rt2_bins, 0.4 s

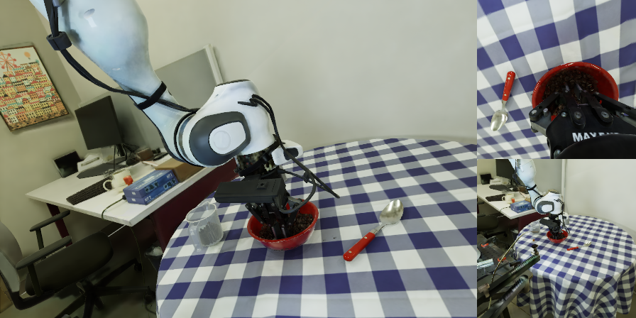R 561 -128 26, 0 0 -100, 0 100 0, 16. Camera 133 -399 382, 76 57 -30, 49 -82 -31

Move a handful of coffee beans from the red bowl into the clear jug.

0 128 140 179 128 128 128 255
